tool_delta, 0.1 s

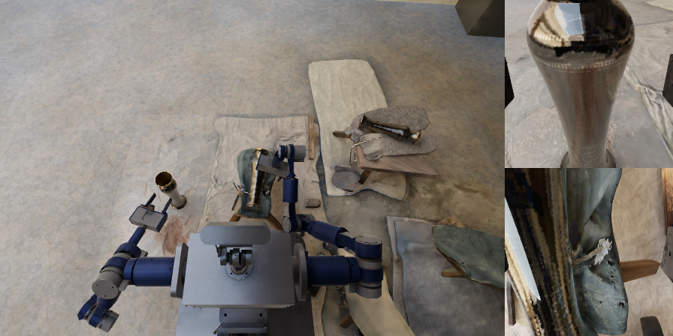R 69 1127 604, -10 98 18, 95 15 -26, 86. L -497 1269 549, 29 21 93, 95 1 -30, 86. Camera 1502, -1 87 50, 100 1 0

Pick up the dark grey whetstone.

R502511499499503503500 L512501494499498500501
